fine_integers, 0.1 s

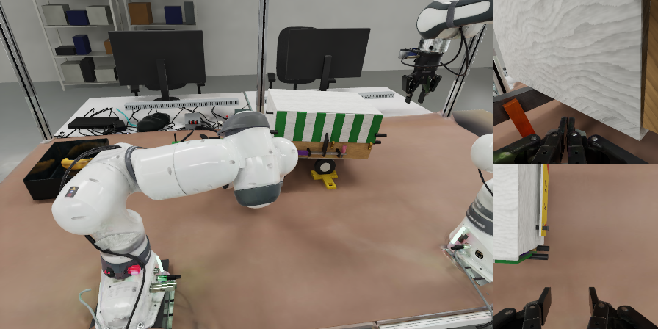R 399 -473 364, 0 0 -100, 3 -100 0, 46. L 557 29 58, 72 -67 -18, -70 -70 -16, 2. Camera -546 287 723, 84 -11 -53, -13 -99 1
39934,-47256,36364,-31383,-407,59,4586,55711,2887,5761,19438,-9594,17234,151

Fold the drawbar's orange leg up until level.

39932,-47239,36364,-31378,-437,58,4582,55881,3273,5570,19584,-9496,17243,181
